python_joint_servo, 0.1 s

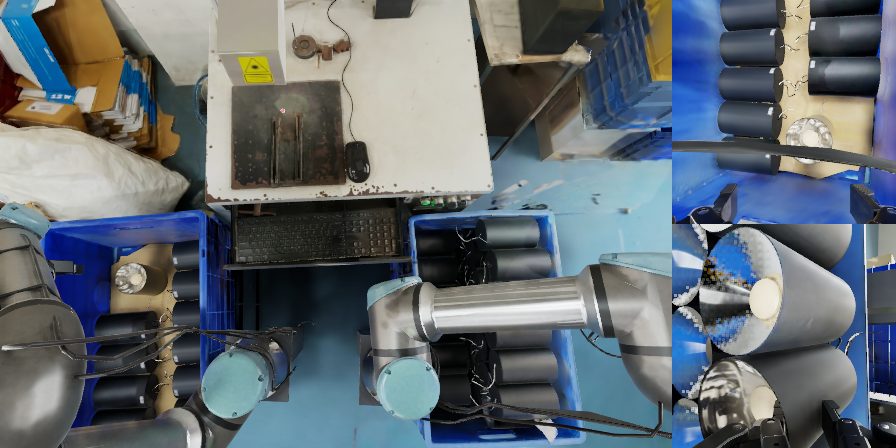R joints 7 -34 84 -86 -88 -88, 196 -593 -129, -5 81 -59, -4 59 81, 33. L joints 147 -72 108 -115 -100 48, 203 624 67, 5 -26 -96, -16 95 -26, 87. Camera 148 -22 1004, 21 1 -98, 4 -100 0
right.servo_j([0.119, -0.586, 1.461, -1.505, -1.527, -1.539])
right.gripper.move(0.033)
left.servo_j([2.557, -1.251, 1.886, -2.010, -1.753, 0.843])
left.gripper.move(0.087)

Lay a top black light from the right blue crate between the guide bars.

right.servo_j([0.118, -0.566, 1.430, -1.457, -1.527, -1.540])
right.gripper.move(0.000)
left.gripper.move(0.088)
